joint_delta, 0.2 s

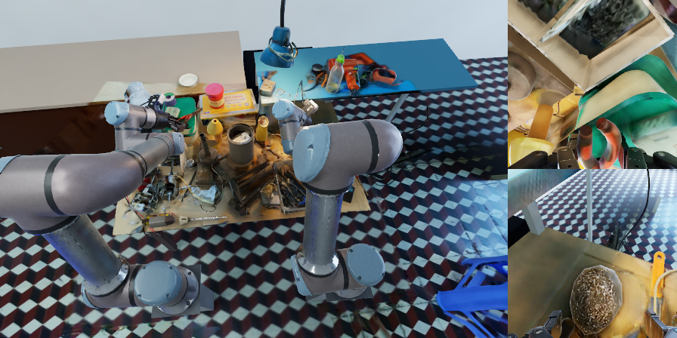R joints 93 -64 112 -158 -125 -120, 612 -292 76, 29 -56 -78, -89 -46 0, 87. L joints 87 -72 115 -166 -117 35, 630 281 156, 47 -48 -75, 72 70 0, 43. Camera -118 30 1006, 50 -3 -86, -8 -100 -1

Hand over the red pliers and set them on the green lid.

R500500500500500500501 L500500500500500500514
